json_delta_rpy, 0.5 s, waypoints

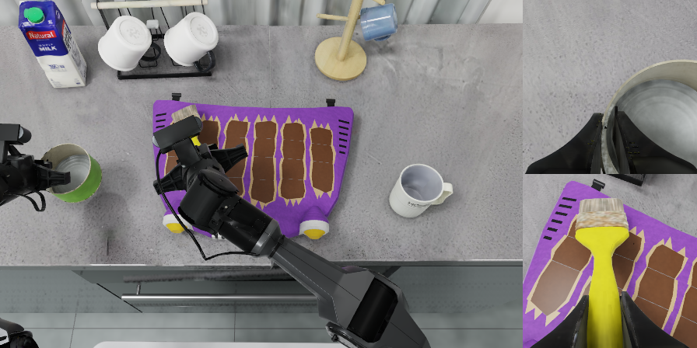R 376 105 175, 68 19 -70, 40 -90 14, 18. L 367 401 133, 60 -1 -80, -1 -100 0, 6. Camera 1 -7 871, 44 0 -90, 1 -100 0

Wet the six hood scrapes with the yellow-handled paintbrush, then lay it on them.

{"right": {"position": {"x": -29.8, "y": -20.2, "z": -30.0}, "rotation": {"roll": 2.4, "pitch": -8.7, "yaw": -11.2}, "grip": 0.00}, "left": {"position": {"x": 0.0, "y": 0.0, "z": -16.0}, "rotation": {"roll": 0.4, "pitch": -0.1, "yaw": 0.0}, "grip": 0.00}}
